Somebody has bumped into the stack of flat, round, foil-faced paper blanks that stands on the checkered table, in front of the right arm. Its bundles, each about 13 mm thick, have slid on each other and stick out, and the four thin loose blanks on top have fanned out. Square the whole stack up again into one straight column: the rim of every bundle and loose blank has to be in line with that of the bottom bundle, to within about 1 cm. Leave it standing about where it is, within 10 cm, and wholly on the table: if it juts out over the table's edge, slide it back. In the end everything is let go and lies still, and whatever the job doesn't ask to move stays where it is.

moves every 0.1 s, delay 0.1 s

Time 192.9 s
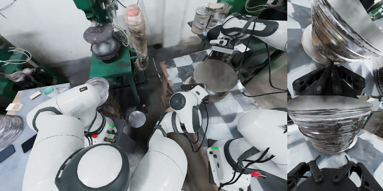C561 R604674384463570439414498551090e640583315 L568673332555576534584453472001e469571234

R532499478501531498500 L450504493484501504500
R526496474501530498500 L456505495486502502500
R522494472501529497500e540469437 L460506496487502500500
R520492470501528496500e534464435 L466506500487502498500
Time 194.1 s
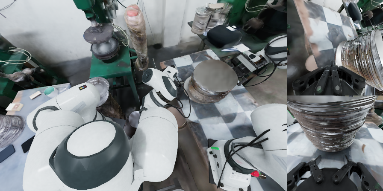C561 R618677366428567482474497596090e665574273 L543670359559576529581442489001e474564243

R507493480499511494500 L501508492492505494500
R507493482499510494500 L503508490493506495500
R506493485499510493500 L504508488493506495500
R506493485500509493500 L504508487493506495500
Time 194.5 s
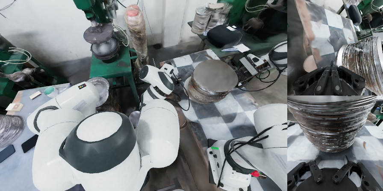C561 R619677362426567489483498599090e666572265 L542670363561574527578438491001e477564247

R506493486500508494500 L505508487493506495500
R506492487500506494500 L505508484494506495500
R507492487499506494500e492472485 L506508484494506495500
R507492488499507494500e492472485 L506508484494506495500
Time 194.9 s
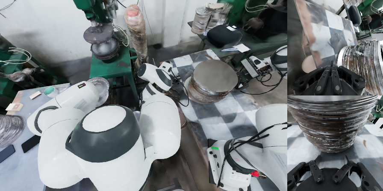C561 R619677360426567493489498599090e666570261 L542670366564573526576436492001e479564249

R507493489499506494500 L506508482494506496500
R507494489499504493500 L506508481495506497500
R507495490499503493500 L506508479495506497500
R507495492499502494500 L507508477495506497500
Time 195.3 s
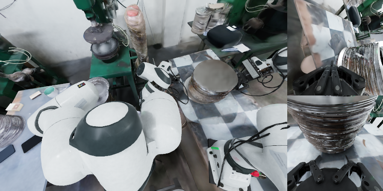C561 R619677359426567496493498600090e666569259 L542670368564572526576435493001e480564251

R507495493499502494500 L507508477495506497500
R508495493499502494500 L507508477496506498500
R507495493499501494500 L504508480496505498500
R507495494500500495500 L502506484497503499500
